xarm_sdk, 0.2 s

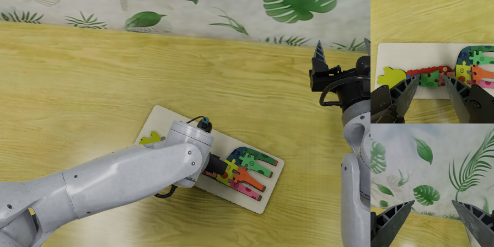R 555 -199 302, 95 13 -29, 14 -99 3, 78. L 398 38 30, 27 -6 -96, -30 -95 -2, 48. Camera 100 27 1084, 34 4 -94, 11 -99 0
right.set_servo_cartesian([555.0, -199.5, 302.3, 174.8, -73.1, 13.4])
right.set_gripper_position(850)
left.set_servo_cartesian([398.3, 38.3, 30.3, -178.8, -15.9, -17.6])
left.set_gripper_position(523)

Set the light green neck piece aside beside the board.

left.set_servo_cartesian([402.0, 40.8, 27.4, -178.2, -16.0, -17.8])
left.set_gripper_position(513)
